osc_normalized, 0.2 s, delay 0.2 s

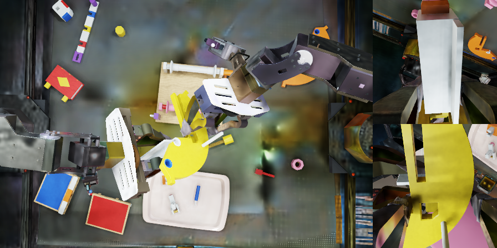R 6 -20 291, -46 62 -64, -1 -72 -70, 55. L -32 28 271, -2 -70 -71, 89 30 -33, 27. Camera -6 -4 846, 4 1 -100, 1 -100 -1

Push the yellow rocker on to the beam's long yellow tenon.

[0.007, -0.008, -0.003, 0.000, 0.000, 0.000, 0.52, -0.010, 0.003, -0.007, 0.012, 0.005, -0.004, 1.00]
